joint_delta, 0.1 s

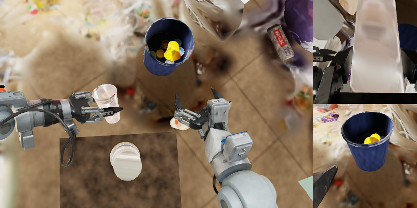R joints -91 68 21 116 21 -27 8, 423 -197 252, 81 14 -57, 16 -99 -1, 101. L joints 42 -47 30 -77 117 -14 -37, 398 11 191, 18 -90 -40, 65 42 -63, 57. Camera 300 -3 865, 14 -15 -98, -2 -99 15

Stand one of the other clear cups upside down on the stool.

L524516477464422440541498
